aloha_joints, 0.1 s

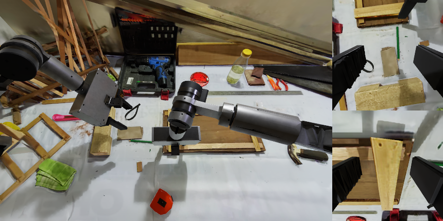R joints 17 90 -4 -49 103 79 -111, 420 -6 50, 15 0 -99, -3 100 0, 71. L joints 0 55 -36 -73 -103 88 34, 478 170 156, -4 -45 -89, -100 9 0, 72. Camera 243 21 611, 50 1 -87, 1 -100 0
[0.006, 0.967, -0.634, -1.274, -1.806, 1.539, 0.587, 1.00, 0.300, 1.565, -0.069, -0.862, 1.803, 1.384, -1.944, 0.99]

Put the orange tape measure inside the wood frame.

[0.006, 0.967, -0.634, -1.274, -1.806, 1.539, 0.587, 1.00, 0.321, 1.559, -0.058, -0.856, 1.815, 1.407, -1.954, 1.00]
